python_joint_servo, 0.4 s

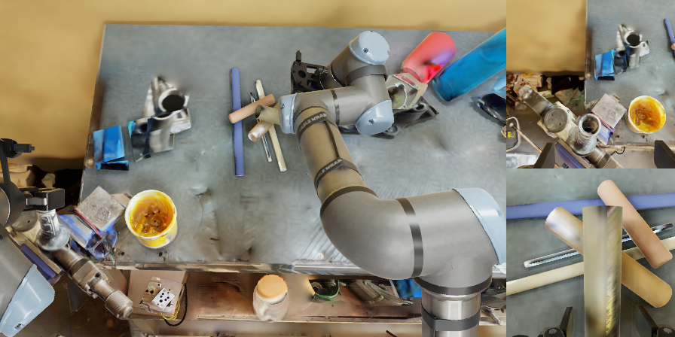R joints -80 -133 -77 -55 114 -79, 739 -142 49, 0 42 -91, 100 -1 0, 60. L joints -44 -54 -110 -85 70 41, 377 317 421, 48 2 -88, 2 -100 -1, 88. Camera -7 -52 1349, 43 1 -90, 2 -100 0
right.servo_j([-1.403, -2.315, -1.351, -0.968, 1.995, -1.378])
right.gripper.move(0.060)
left.servo_j([-0.771, -0.935, -1.925, -1.476, 1.229, 0.713])
left.gripper.move(0.088)

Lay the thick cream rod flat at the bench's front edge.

right.servo_j([-1.395, -2.332, -1.362, -0.939, 1.995, -1.368])
right.gripper.move(0.056)
